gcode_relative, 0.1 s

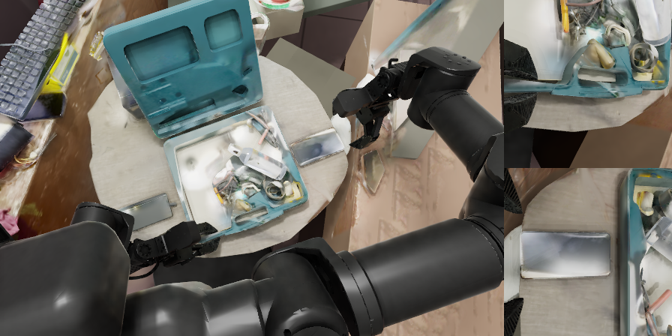R 322 -526 73, -3 26 -97, 99 12 0, 95. L 142 -109 37, 5 -61 -79, -99 -11 2, 16. Camera 81 -196 858, 26 -7 -96, -27 -96 0

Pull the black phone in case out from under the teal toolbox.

T1 G91 G1 X0.5 Y0.0 Z0.7
T2 G91 G1 X0.2 Y0.1 Z0.4 A0.0 B0.0 C0.0 S31.5
